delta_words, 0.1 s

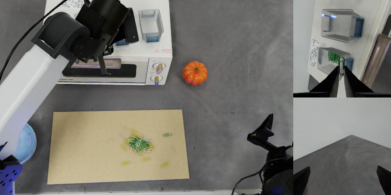R 398 660 228, 37 7 92, 88 30 -38, 88. L -72 558 407, 0 77 64, 24 62 -74, 6. Camera 857, 7 91 41, 100 -7 0

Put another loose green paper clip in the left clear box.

R right 0 tipaway 0 open 1 L left 31 down 11 away 56 tipnear 1 cw 1 close 6
